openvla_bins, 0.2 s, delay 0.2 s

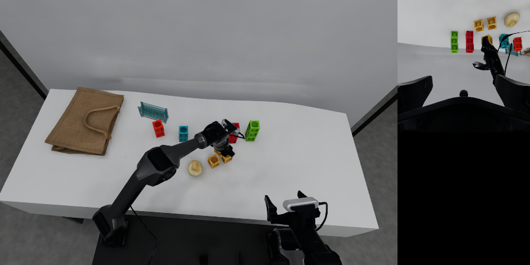R 268 205 764, -13 -50 86, -99 10 -9, 100. L 102 73 1095, 14 32 94, -73 -60 32, 44. Camera 1101, 2 -50 -86

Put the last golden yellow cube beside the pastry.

128 128 128 128 128 128 255 134 148 137 127 138 142 71
